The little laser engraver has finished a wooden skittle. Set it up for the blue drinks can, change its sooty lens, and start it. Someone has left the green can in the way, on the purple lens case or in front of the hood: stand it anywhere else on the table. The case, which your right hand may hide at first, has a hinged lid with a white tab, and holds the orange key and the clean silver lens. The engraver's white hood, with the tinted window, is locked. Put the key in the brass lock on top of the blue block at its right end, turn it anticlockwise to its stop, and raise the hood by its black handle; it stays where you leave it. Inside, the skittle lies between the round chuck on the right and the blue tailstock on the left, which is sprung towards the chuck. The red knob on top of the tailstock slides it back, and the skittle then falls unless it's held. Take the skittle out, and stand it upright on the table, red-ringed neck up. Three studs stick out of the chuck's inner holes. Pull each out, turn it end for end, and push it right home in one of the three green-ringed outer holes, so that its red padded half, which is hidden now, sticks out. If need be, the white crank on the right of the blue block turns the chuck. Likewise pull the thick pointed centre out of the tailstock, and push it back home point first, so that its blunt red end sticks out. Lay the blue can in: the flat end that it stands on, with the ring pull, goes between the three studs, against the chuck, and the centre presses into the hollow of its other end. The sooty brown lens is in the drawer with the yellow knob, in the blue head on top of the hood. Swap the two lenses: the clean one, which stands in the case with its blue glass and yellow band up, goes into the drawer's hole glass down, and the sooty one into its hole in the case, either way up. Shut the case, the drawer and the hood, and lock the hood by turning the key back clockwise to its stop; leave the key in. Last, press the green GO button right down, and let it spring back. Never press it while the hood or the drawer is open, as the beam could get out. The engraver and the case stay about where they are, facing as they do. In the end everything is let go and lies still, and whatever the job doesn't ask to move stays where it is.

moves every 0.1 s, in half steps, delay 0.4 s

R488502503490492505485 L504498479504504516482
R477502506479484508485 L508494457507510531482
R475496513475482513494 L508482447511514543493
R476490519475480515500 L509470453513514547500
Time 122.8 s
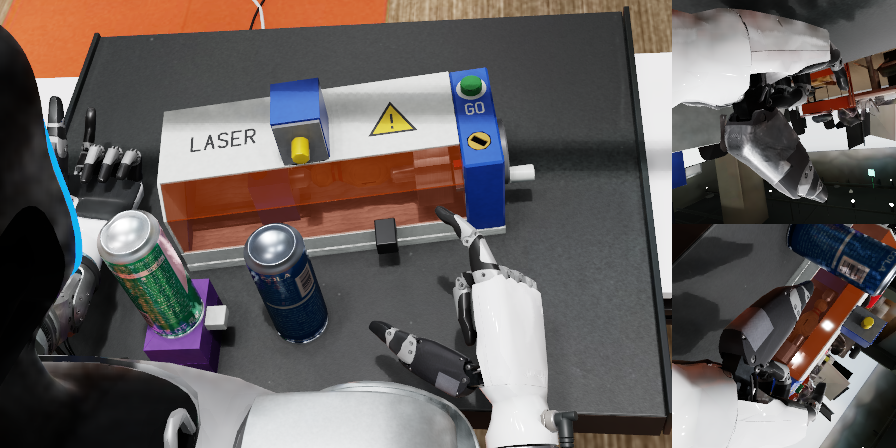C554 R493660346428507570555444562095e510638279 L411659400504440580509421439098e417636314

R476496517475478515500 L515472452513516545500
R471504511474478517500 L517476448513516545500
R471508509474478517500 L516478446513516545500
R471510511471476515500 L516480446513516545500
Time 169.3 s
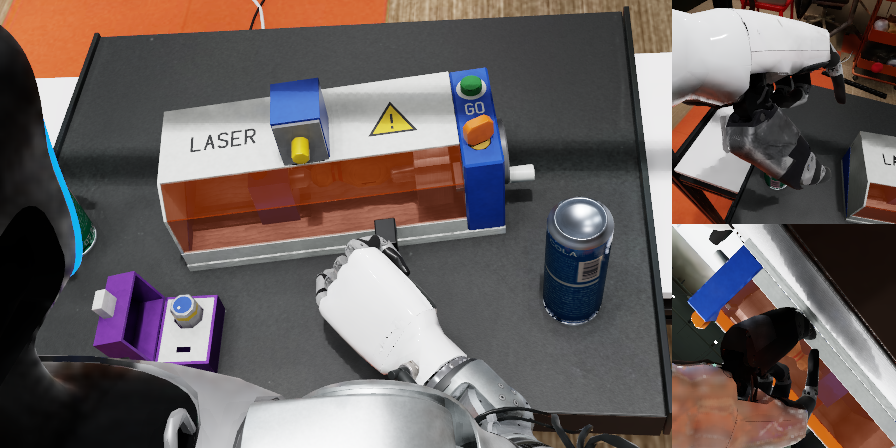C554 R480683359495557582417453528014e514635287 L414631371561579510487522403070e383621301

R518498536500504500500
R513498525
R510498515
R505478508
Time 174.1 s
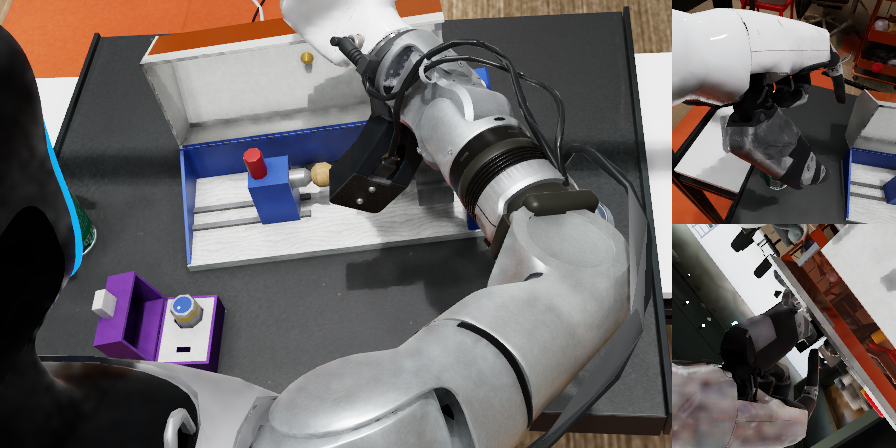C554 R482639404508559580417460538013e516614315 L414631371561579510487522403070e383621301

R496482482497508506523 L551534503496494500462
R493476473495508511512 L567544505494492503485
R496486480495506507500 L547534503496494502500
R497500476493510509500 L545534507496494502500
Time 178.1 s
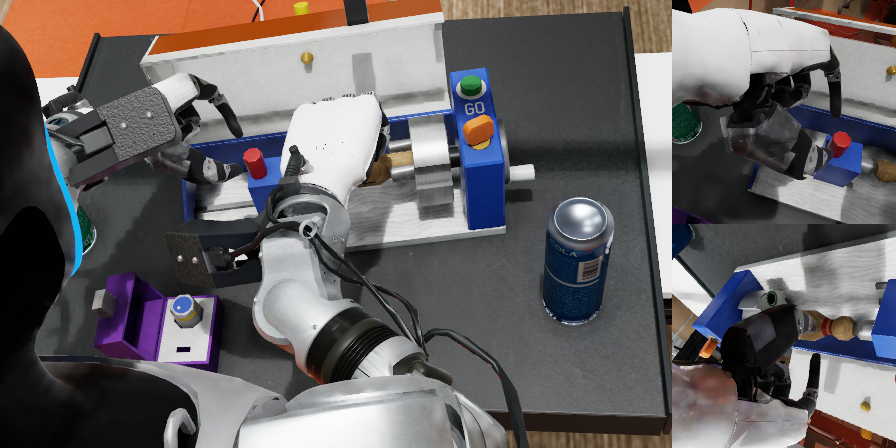C554 R476667382510588546498454589028e497637302 L453660382558581508500509400034e407633315

R496500498
hold
hold
hold
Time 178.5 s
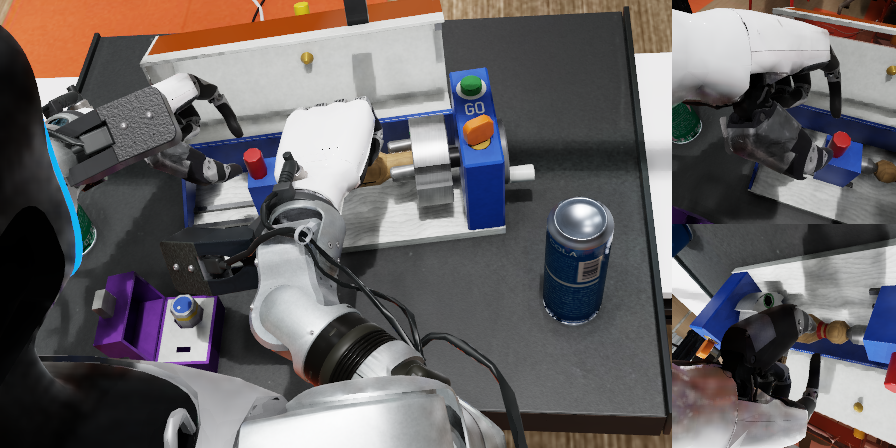C554 R475668382510588546496454589028e497637301 L453660382558581508500509400034e407633315

hold
R502504504500502502500 L504504500
R503510506 L506510499
R503514506 L506510501
R505518506 L504514500
R505518506 L504516500
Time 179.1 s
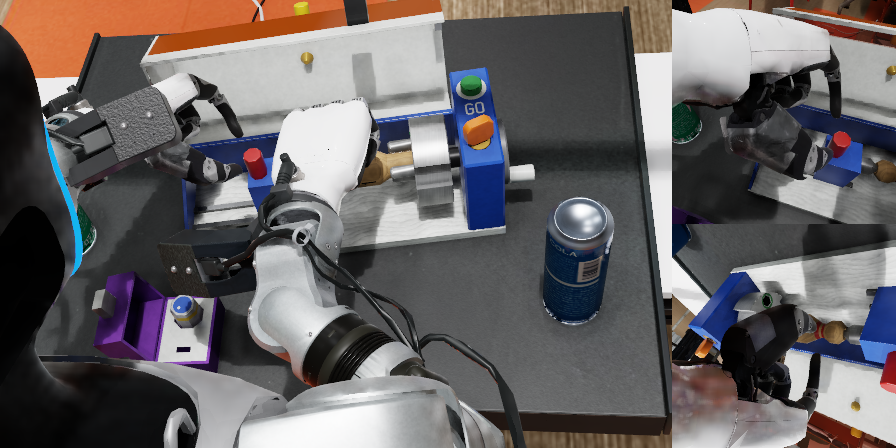C554 R474667382509588547495453588028e496637301 L454660382558581508500509400034e407633315

R503514506 L504512500
R503514508 L504516500
R503514508 L506516499
R503512508496502502500 L504514500
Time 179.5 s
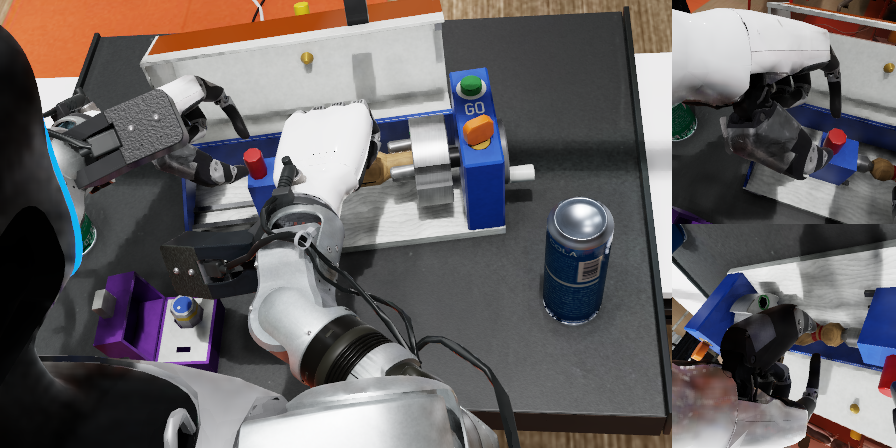C554 R475670382510588547496453588028e495637301 L455661383559580508500510400034e408633315

R501512508 L504514500
R501512510 L506514499
R501512508 L506514499
R501506506 L502510500
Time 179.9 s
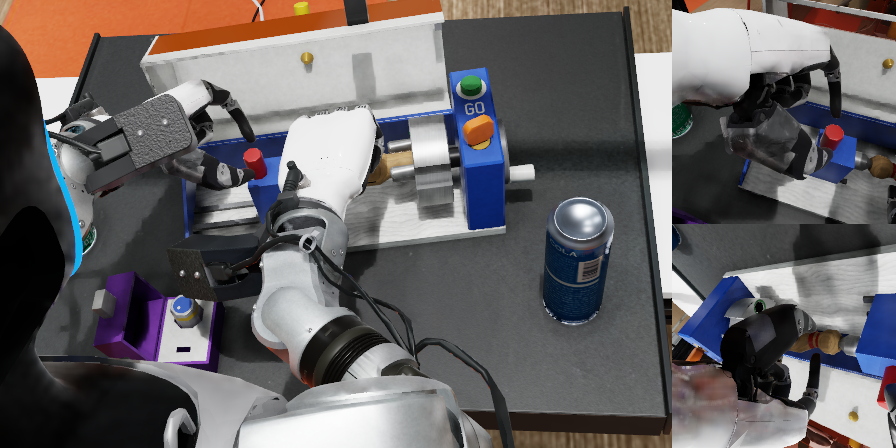C554 R475672383510588546496454589028e494637302 L456663383559580508500509400034e409634315

R500502504 L500506500
R498500504
R498498504
hold
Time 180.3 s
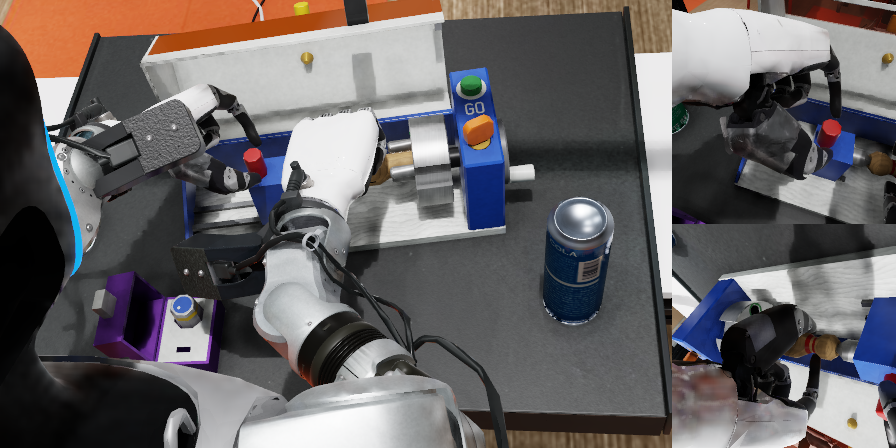C554 R475674384510589546497455589028e494637302 L457665383559581508501509400034e410634315

hold
hold
hold
hold
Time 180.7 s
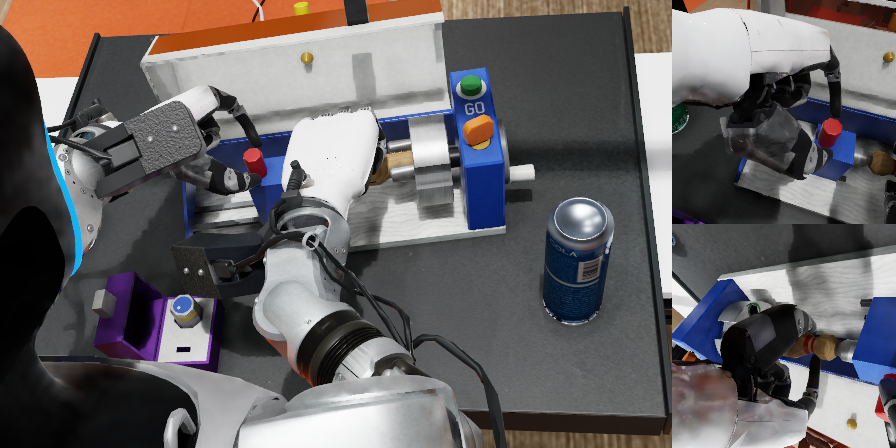C554 R475674384509588546497454589028e493636303 L457665383558581508500509400034e410634315

R500502500500500500469 L500500500500498500466
R500500500500500500469 L500500500500498500466
R500500502500500502487 L500498500500498500488
R500500502500500502487 L500500500500500500488
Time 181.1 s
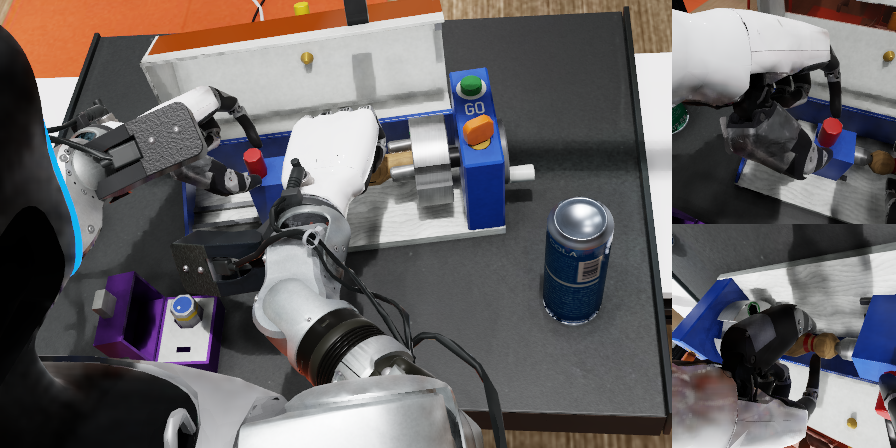C554 R475674384509589545497455589028e493636303 L457665383558581508500509400034e410634315

R500500502500500502487 L500500500500500500488
hold
L486500499
L472500499
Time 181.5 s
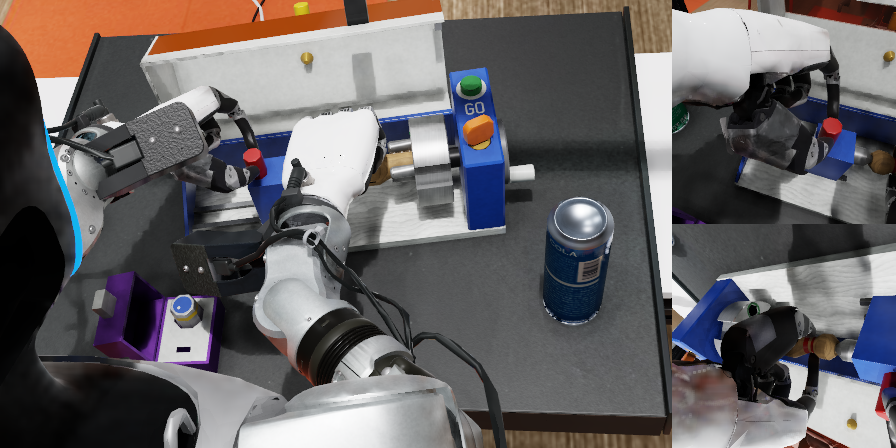C554 R475674385509589545497455589017e493636303 L457665383558581508501509400016e410634315

R490500499 L460500498
R480498498 L454500499
R472498497 L454500499
R470500497 L451500497
R472500497 L464500498
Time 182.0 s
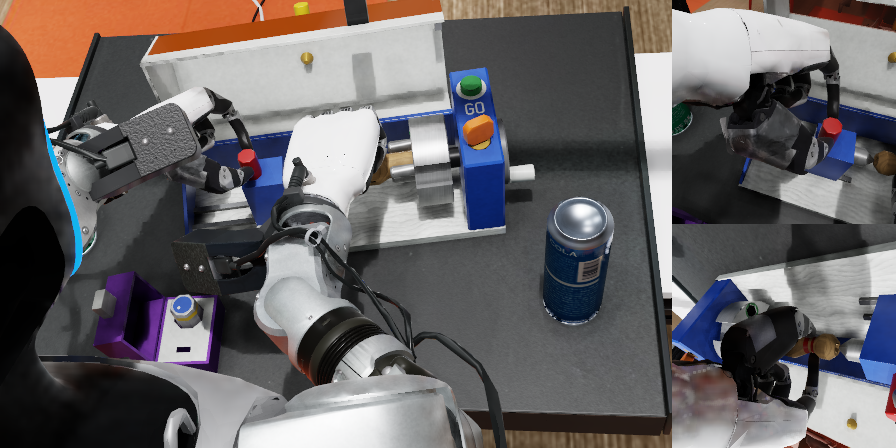C554 R475674385508589545498455589017e493636303 L454665383558581508501509400016e408634314

R472498499 L480500498
R480498498 L488500499
R490496501 L488500499
R497470494 L490500499
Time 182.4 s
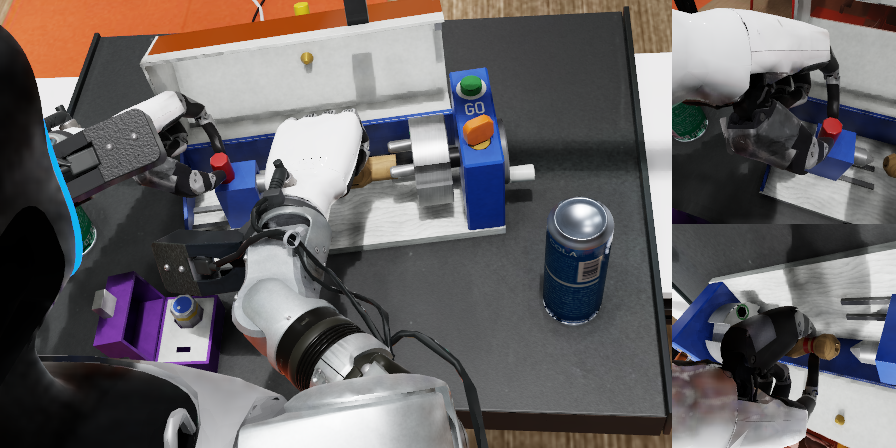C554 R470674384507589545499455589017e489636304 L447665382558581508500510400016e405634312

R497446488504498502490 L490500501
R488432477510500519490 L490500501
R486440465512502535490 L490500499
R488452461513506543490 L490500499
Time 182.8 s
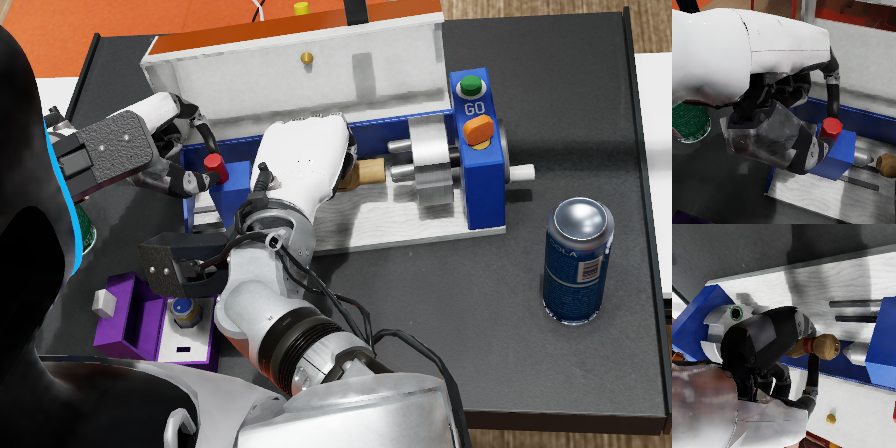C554 R468674384508590543499457590017e489636303 L447665382558581508500510400017e404634312

R492454465513506545490 L490500501
R500462466513508547490 L492500501
R506466465513508547490 L492500501
R512468461513508547490 L502500500
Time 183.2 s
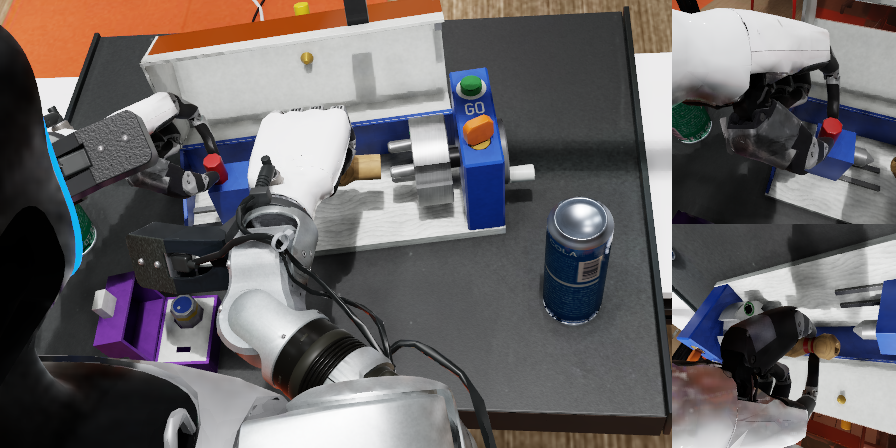C554 R467665379495588548507453588017e493638299 L447665382558581508500510400017e404634312

R518470458511508547490 L512500501
R527472455511506547490 L520500502
R535472452513508547490 L524500501
R543474449513508547490 L524500501
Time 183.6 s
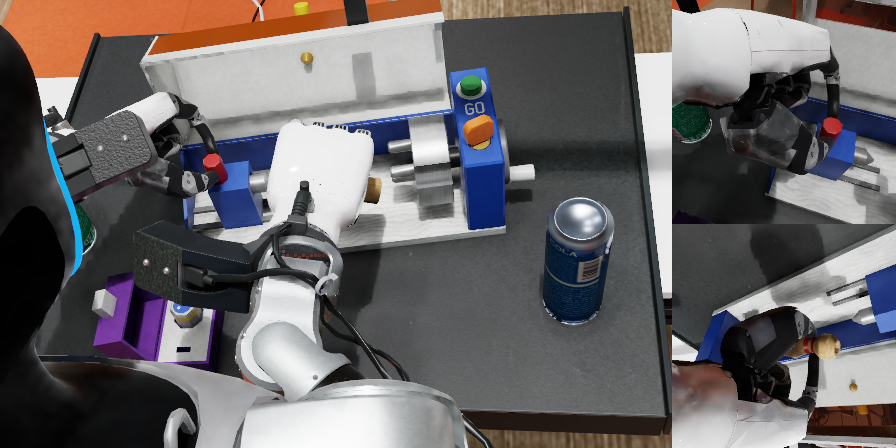C554 R469661372475581554526452584017e496641288 L447665382558581508500510400017e405634312

R547474449513508549490 L524500501
R551476448513506549490 L526500501
R553478446513508549490 L526500501
R555482446513508549490 L526500501
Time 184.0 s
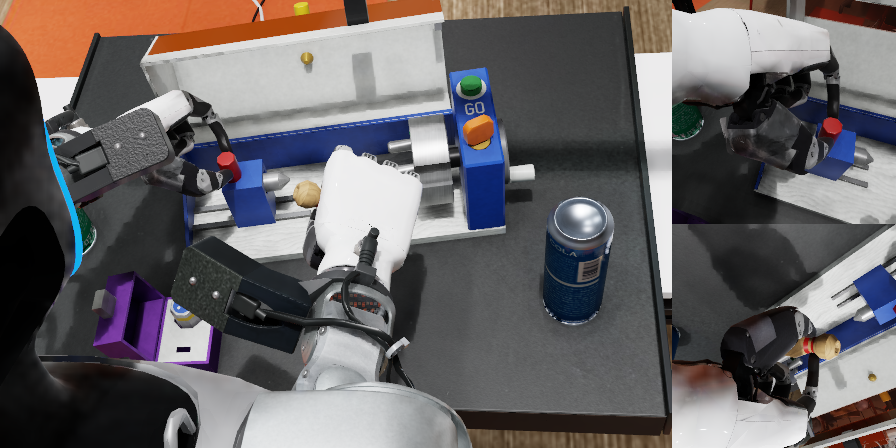C554 R476659363459569560544458579017e500641274 L452665382559581508500510400017e407634313

R557484448511510549490 L526500501
R559492448511510549490 L518500500
R563500445509510547490 L508500499
R565506445509512547490
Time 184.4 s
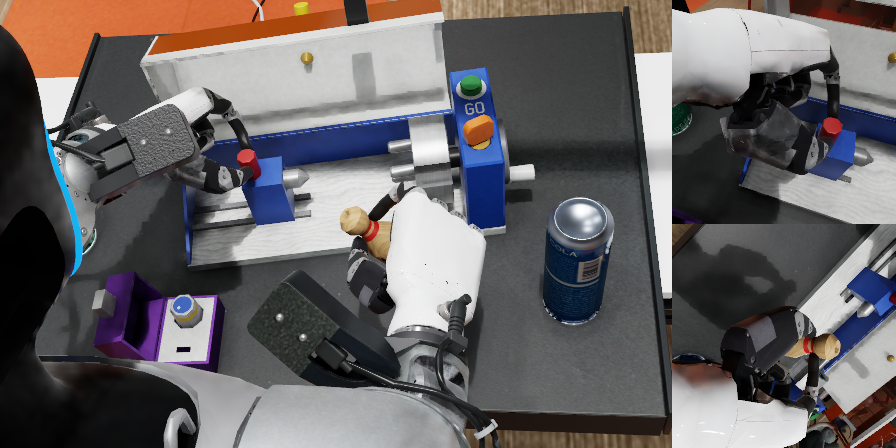C554 R486657354446552566559467574017e503637260 L456665383558581508500509400017e410634314

R565508445509512547490
R544506461506508534490
R542512461503508528490
R538516462503506524490
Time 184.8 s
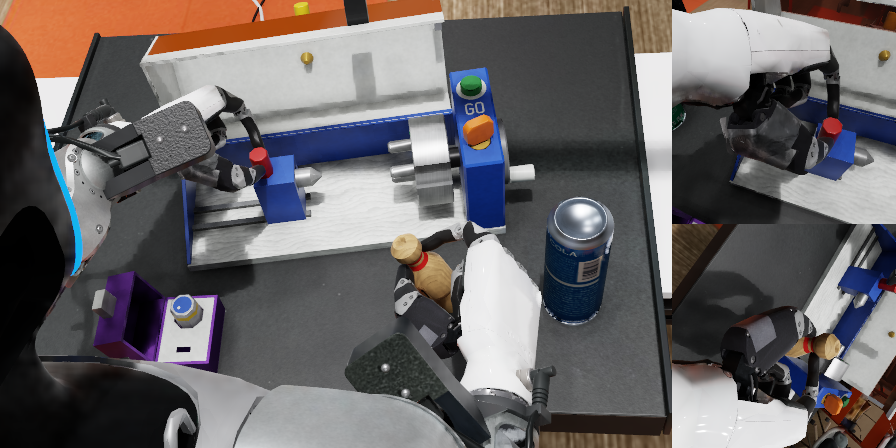C554 R496658345438533572570481569017e505632253 L458665383558581508501509400017e412634315

R540520462501508524490
R535518466500506520490
R524518475499506512490
R516522482499504506490
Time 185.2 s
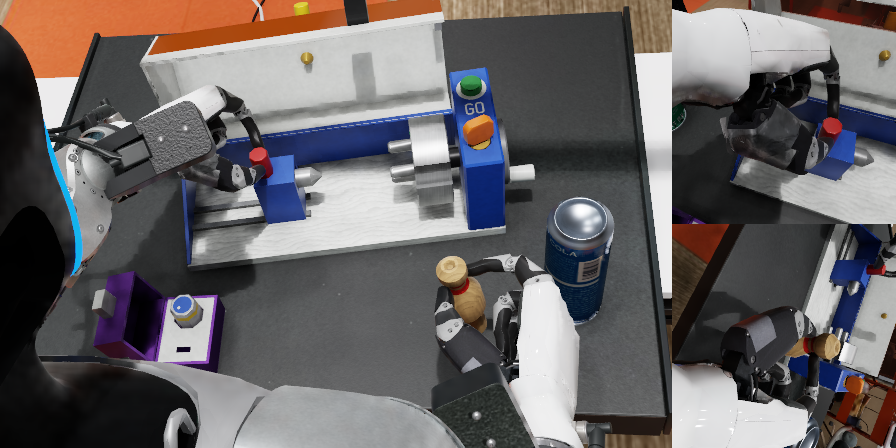C554 R503659340436517575575492565017e506631251 L458665383558581508501509400017e412634315

R512524485
R510524485498502504490
R508522485
R508522485
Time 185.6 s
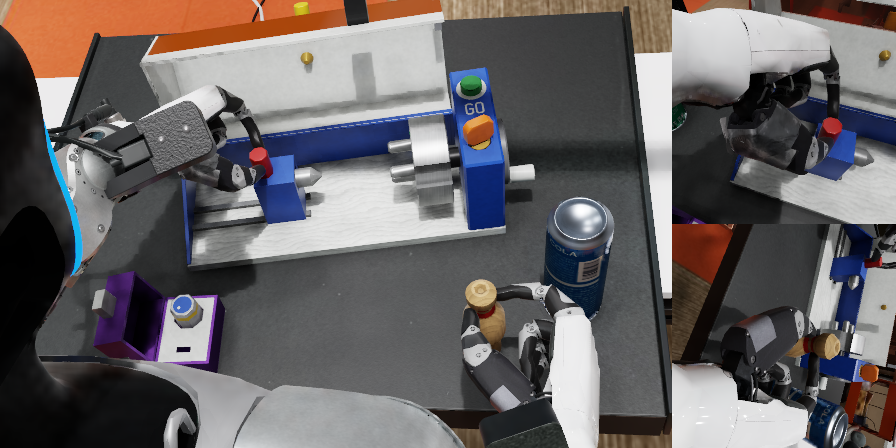C554 R506662337437511577577498564017e506631252 L458665383558581508501509400017e412634315

R508522483
R508518485496502504490
R506512485
R505506487
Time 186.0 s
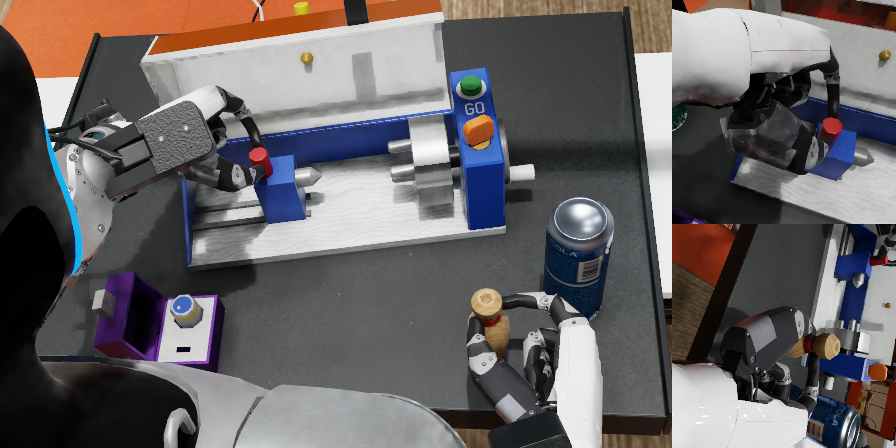C554 R507665337437510577577498564017e506633255 L458665383558581508501509400017e412634315

R505504487
R505504487
R503504488
R503504492
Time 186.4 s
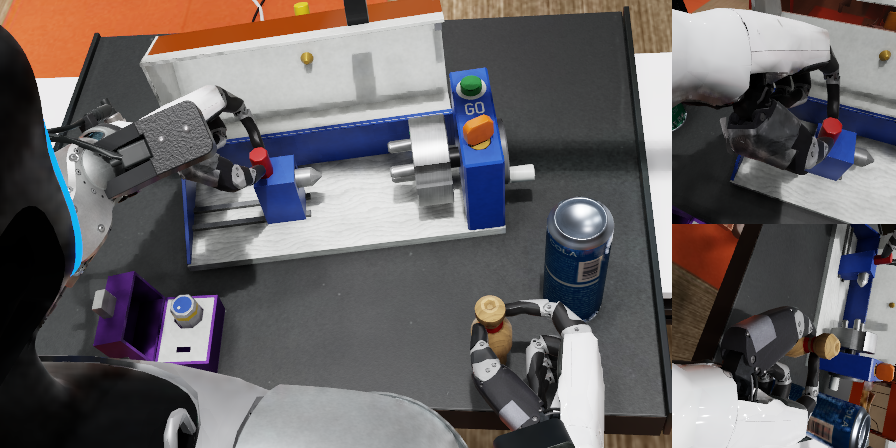C554 R508667337437510577577499564017e506634256 L458665383558581508501509400017e412634315

R501502494
R500502496
R502504496
hold
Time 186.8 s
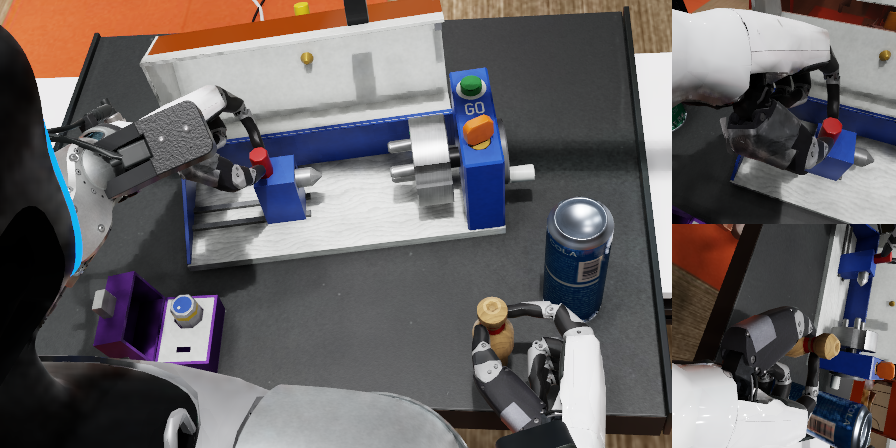C554 R508667336437509577578500563017e506634256 L458665383558581508501509400017e412634315

hold
hold
hold
hold
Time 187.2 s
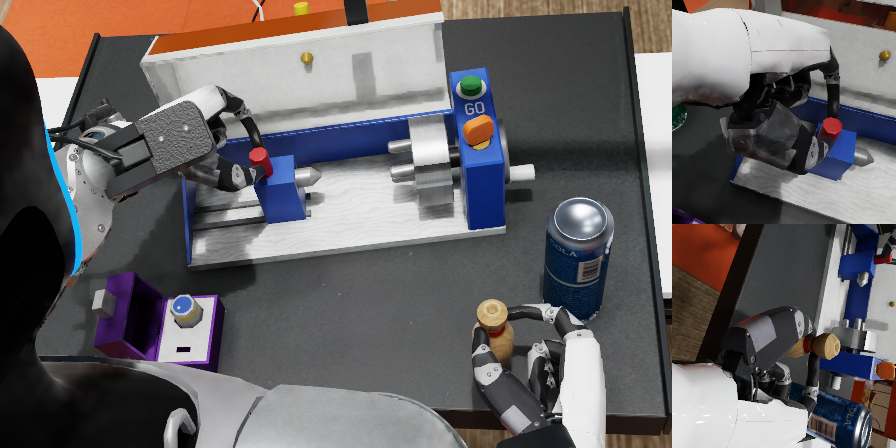C554 R508667336437509577578500563017e506634255 L458665383558581508501509400017e412634315

R500504496
R499508494500502498490
R501510494
R500510498
R498510500
R496510502
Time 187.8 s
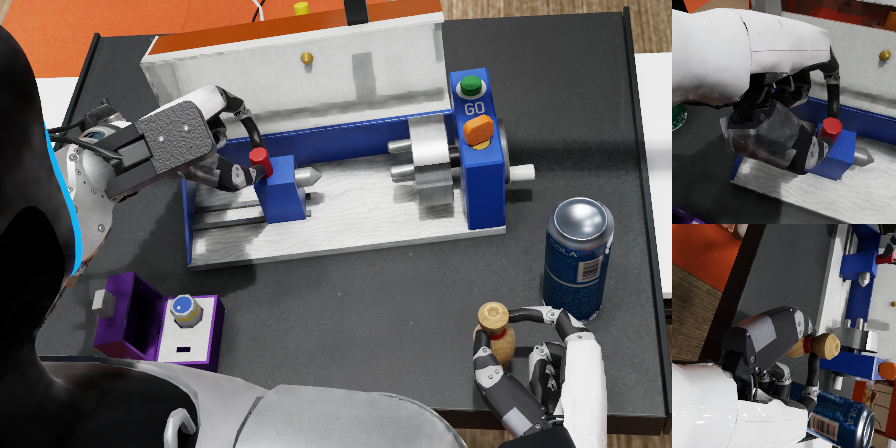C554 R508668335437510577578500563017e505634255 L458665383558581508501509400017e412634315

R496510502
R496510502
R496510500
R500500500500500500490
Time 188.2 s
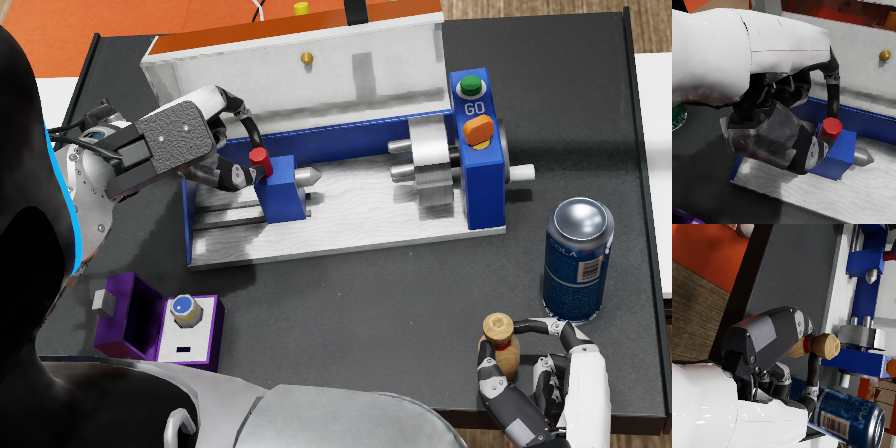C554 R509669334438510578578500562017e505634256 L458665383558581508501509400017e412634315

hold
hold
hold
hold
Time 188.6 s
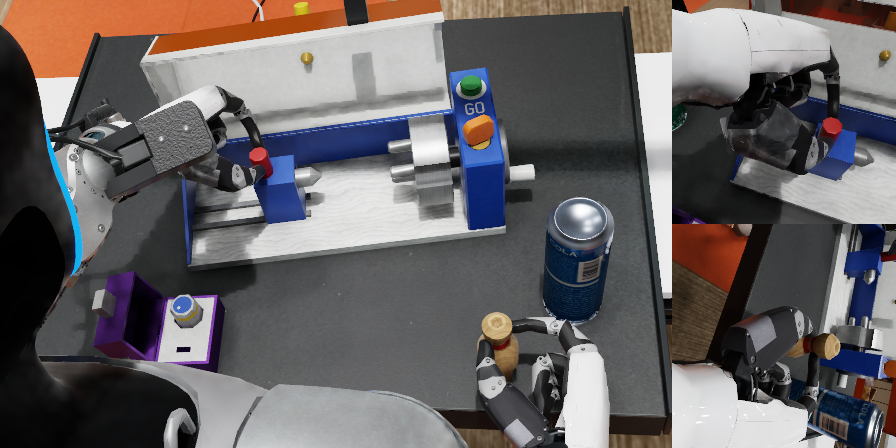C554 R509669334438509578578499562017e505635257 L458665383558581508501509400017e412634315

R500500502500500500521 L502500500500502500519
R498500500500500500521 L502500500500502500519
R498500500500500500512 L504500500500502500513
R500500500500500500505 L500500500500500500505
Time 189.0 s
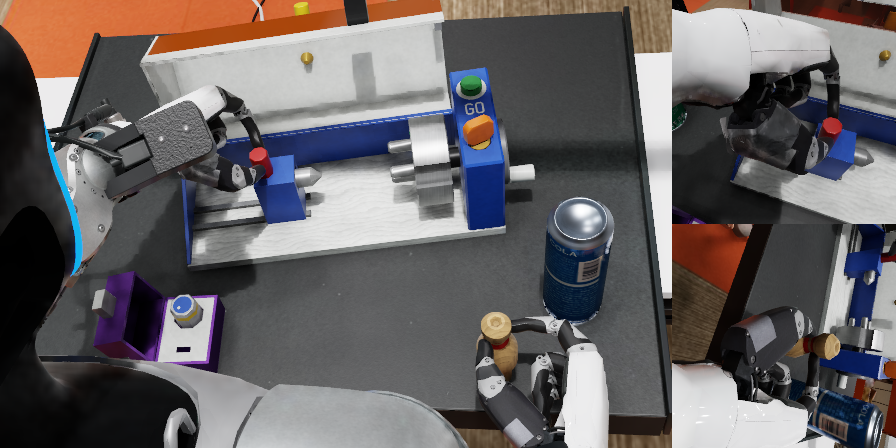C554 R509669334438509578578499562017e505635257 L458665383558581508501509400017e412634315

hold
hold
hold
hold
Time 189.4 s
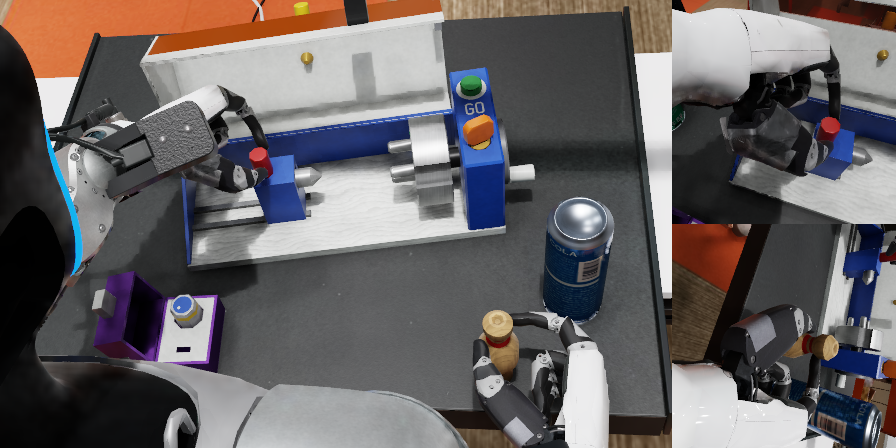C554 R509669335438509578578498562027e505635257 L459665383558581508500509400025e411634315

hold
R511500487 L486480497
R521498474 L473462495500500498500
R525482469499498492500 L464442486505504485500
R525470473498498482500 L463436474509508473500
R513472487501498486500 L480452478507508475500
R498464502498494478500 L486446479511510471500
R495454509493492469500 L482444478513512466500
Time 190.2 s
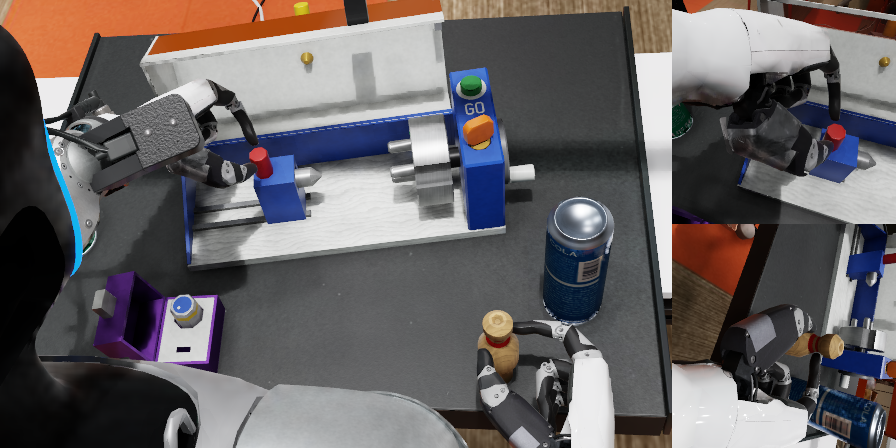C554 R511669331437511577578499563027e506633255 L454660382559581508500510401025e408634314

R489442511490490459500 L473438469514514458500
R486438520492490459500 L475430468515514456500
R485444526493490456500 L473428469515514456500
R483452530493490456500 L470428467515514456500
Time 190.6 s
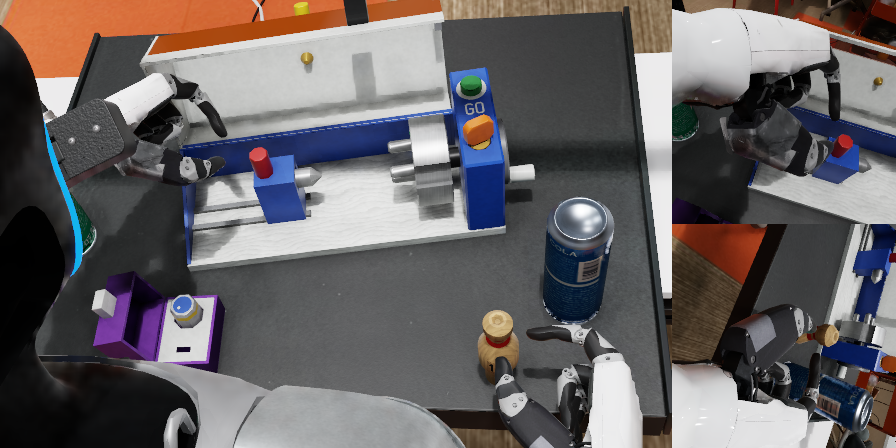C554 R512664328438522575575491565027e508628250 L450653377571570508497515401025e402635308

R479464534493492454500 L468430467515514456500
R476470537491494455500 L466432467515514456500
R472480543491494455500 L466434467515514456500
R469488548491494455500 L464436466513512454500
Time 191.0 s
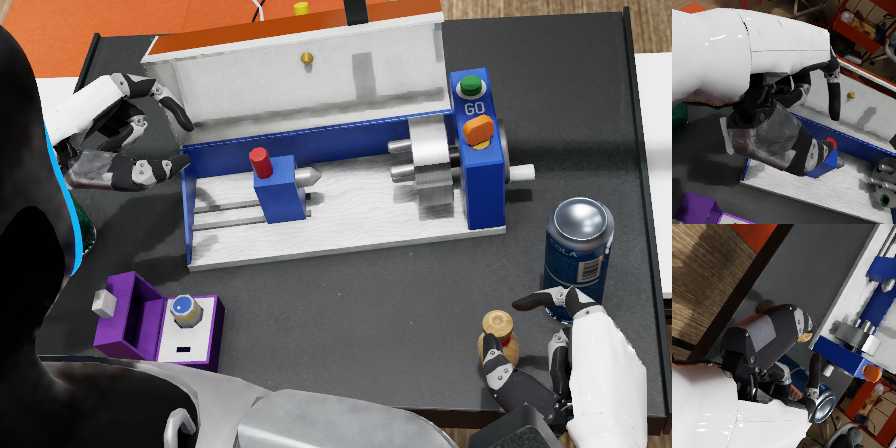C554 R509655332441542569567478571027e511620244 L445643372586550507493524403025e398636301

R465498552493494454500 L464436466513512454500
R463506552491496455500 L462436466513512454500
R463510554491496453500 L473456477509508469500
R467512552491496453500 L483476488504502483500
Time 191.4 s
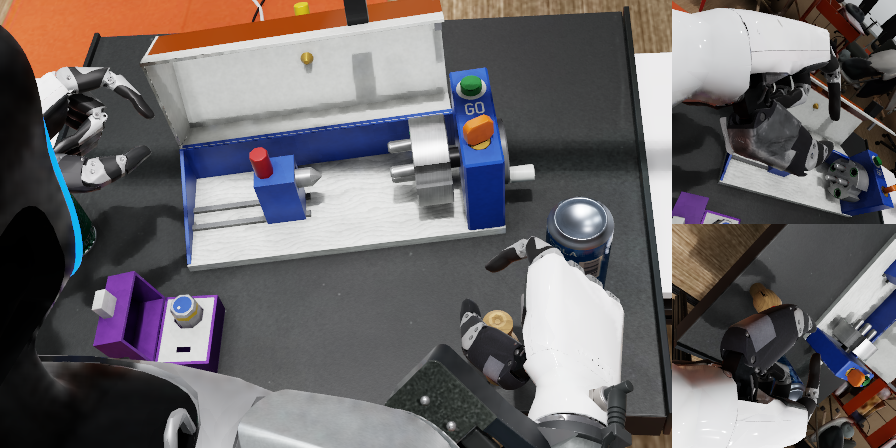C554 R505652339451560564556466575027e513621247 L441632366596527502492534406025e397637297

R471514551491496455500 L491490495501500492500
R475516551491496455500 L494494497
R479518550489498455500 L494496497
R483518550491496453500e479524589 L494496499
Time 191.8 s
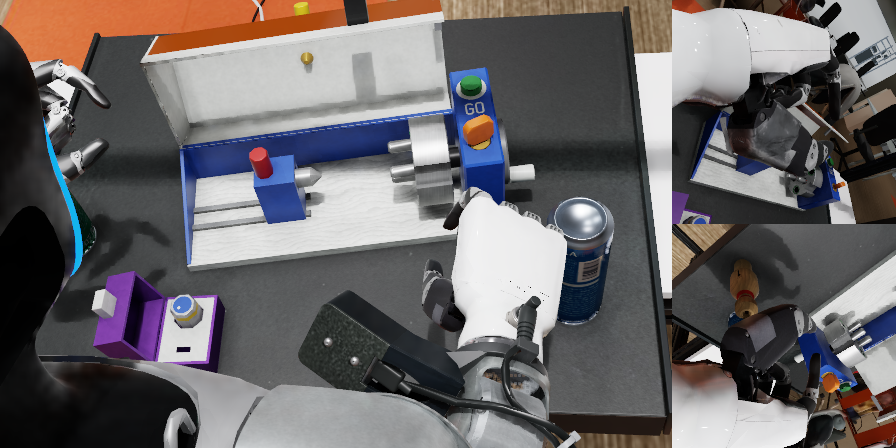C554 R498654349467574558542456580027e515630260 L437625362599510498494541409025e398637296

R487514552491496455500e476516581 L496498498
R490514553491494453500
R490510557493494452500
R490512557493492452500
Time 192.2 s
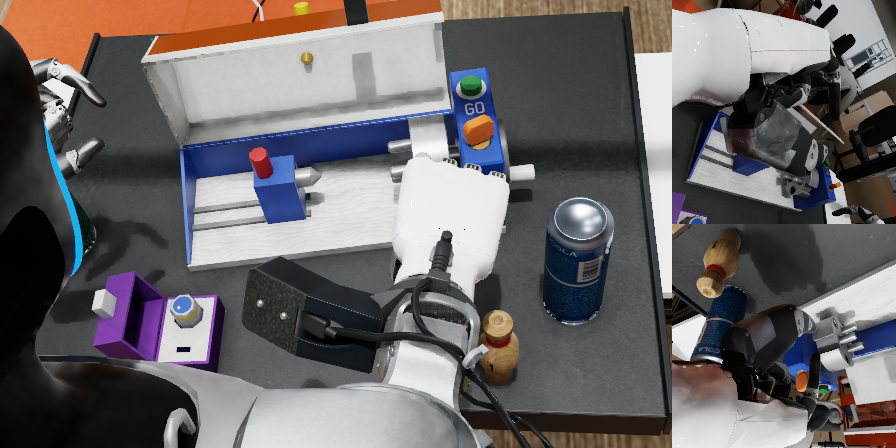C554 R492657359485584552527453584027e514635277 L436624362600508498495541409025e398637296

R492512555495492456500
R493510551496492462500
R497508545499494470500
R497500532502496480500
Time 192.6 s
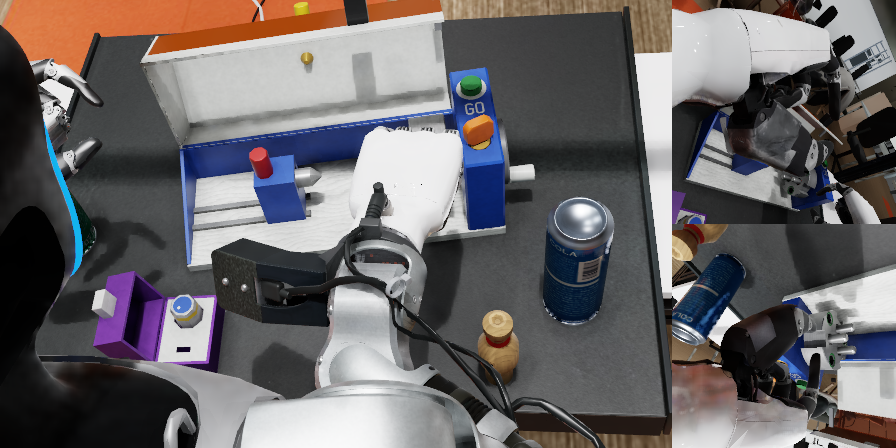C554 R490661368506589545511454588027e510636290 L436624362600507498495541409025e398637296

R499498526503498488500
R499494524505498491500
R499494526507498493500
R499494524508498495500
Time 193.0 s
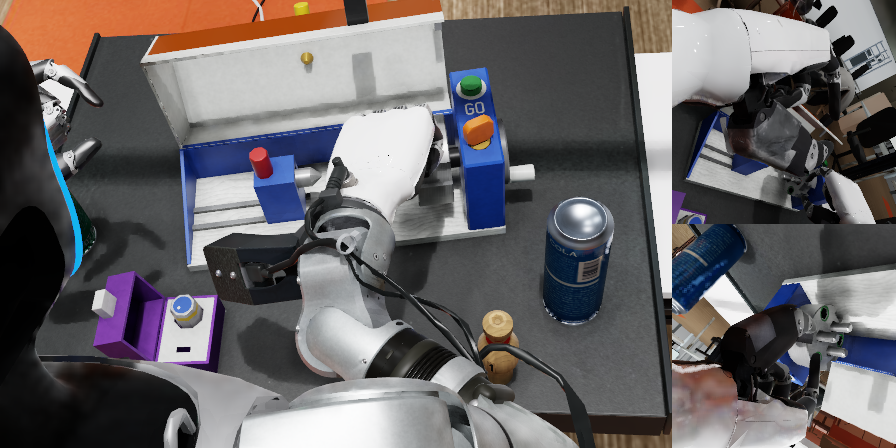C554 R489665374520589540500459591027e507636298 L436624362600507498495541409025e398637296

R499494524508498497500
R499492524506498497500
R499492524506498497500
R496486523508498497500
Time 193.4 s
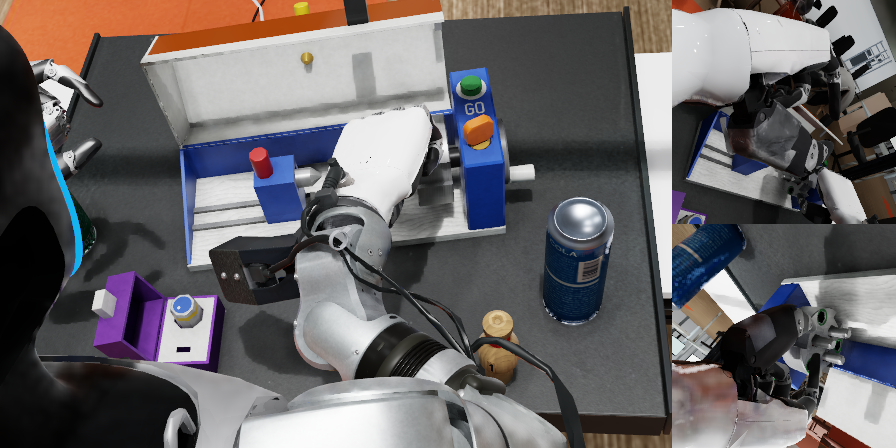C554 R490668376524589540498459591027e505636299 L436624362600507498495541409025e398637296

R496480519508498499500
R496476517508498499500
R494476517508498499500
R492476517508498501500
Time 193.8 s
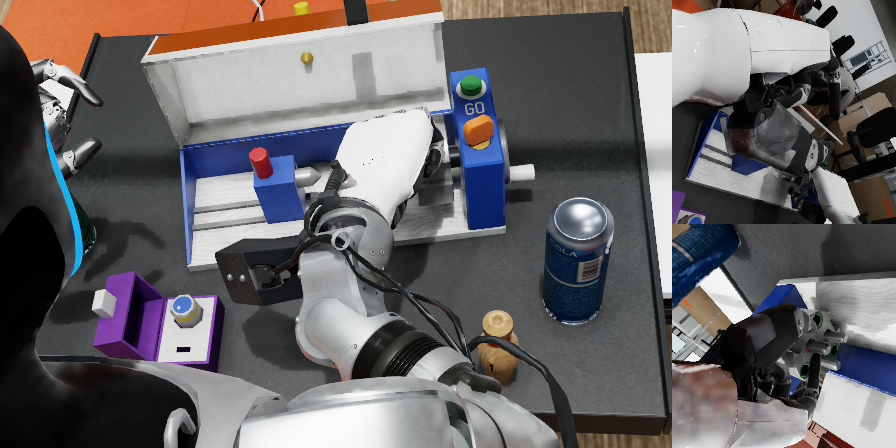C554 R491671377525588540497460592028e504636300 L436624362600507498495541409025e398637296

R494476517508498501500
R497482512506498499500
R497488506
R496492504
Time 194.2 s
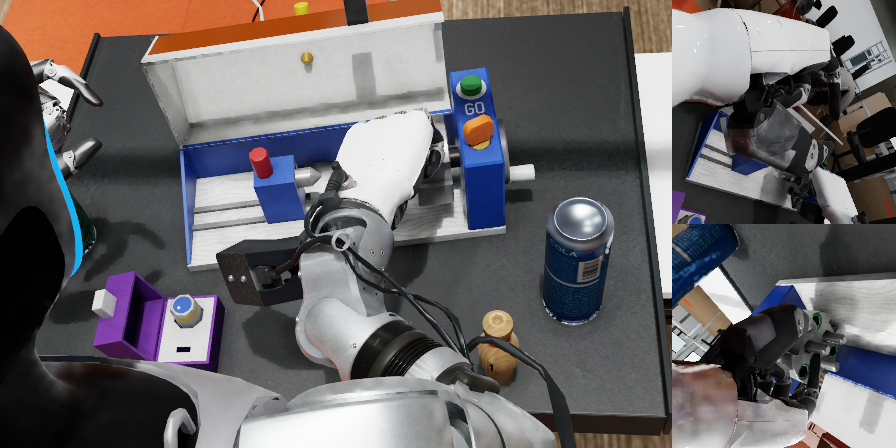C554 R490670378525588540497459591028e504636300 L436624362600507498495541409025e398637296

R498496502
R500496502
hold
hold
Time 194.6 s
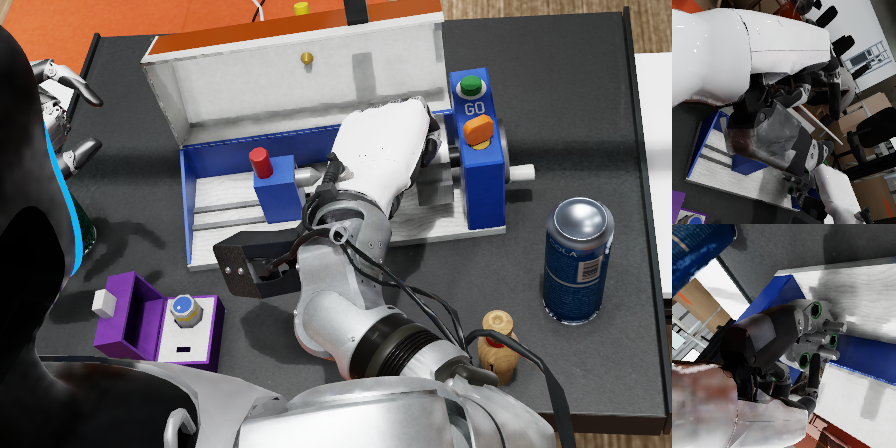C554 R490668379524587542497457590028e504635300 L436624362600507498495541409025e398637296

hold
hold
hold
R502506502500500500495
